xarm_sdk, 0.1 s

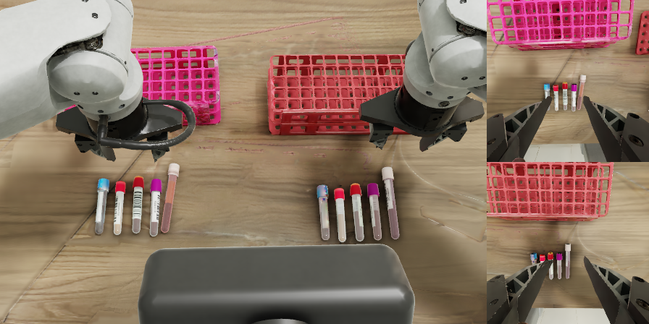R 407 -218 105, 4 -1 -100, 0 -100 1, 59. L 394 149 105, 5 -1 -100, 0 -100 1, 59. Camera -8 18 852, 46 -2 -89, -2 -100 2
right.set_servo_cartesian([406.7, -217.8, 105.1, 179.5, -2.4, -0.2])
right.set_gripper_position(607)
left.set_servo_cartesian([394.4, 149.4, 104.6, 179.5, -2.6, -0.1])
left.set_gripper_position(615)

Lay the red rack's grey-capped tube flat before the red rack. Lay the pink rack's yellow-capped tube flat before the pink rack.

right.set_servo_cartesian([407.9, -218.6, 115.8, 179.6, -2.6, -0.1])
right.set_gripper_position(622)
left.set_servo_cartesian([396.8, 151.6, 116.4, 179.7, -3.3, -0.1])
left.set_gripper_position(621)
